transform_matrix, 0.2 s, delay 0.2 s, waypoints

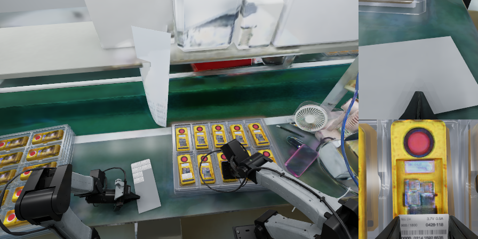R 235 -235 95, 41 -2 -91, -2 -100 1, 43. L 191 176 14, 2 -90 -44, -100 -4 3, 0. Camera -104 -10 847, 65 -4 -76, -9 -100 -3
right matrix: 0.911 -0.022 0.412 0.235 -0.014 -1.000 -0.022 -0.235 0.412 0.014 -0.911 0.095; gripper: 0.043
left matrix: 0.042 -0.999 0.023 0.191 -0.444 -0.040 -0.895 0.176 0.895 0.027 -0.445 0.014; gripper: 0.000

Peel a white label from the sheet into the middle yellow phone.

right matrix: 0.915 -0.012 0.404 0.237 -0.010 -1.000 -0.009 -0.231 0.404 0.004 -0.915 0.090; gripper: 0.039
left matrix: 0.025 -1.000 0.018 0.191 -0.531 -0.028 -0.847 0.183 0.847 0.011 -0.531 -0.002
